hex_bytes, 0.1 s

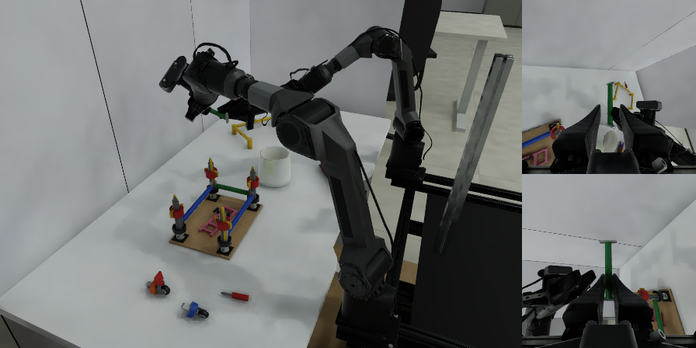R -100 433 964, -93 10 -35, 4 98 18, 11. L -136 387 924, -10 62 78, 51 -64 57, 31. Camera 643, 0 55 84, 100 0 0

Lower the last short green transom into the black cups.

800800800800800800FFF7FA7FD803800800800ACA
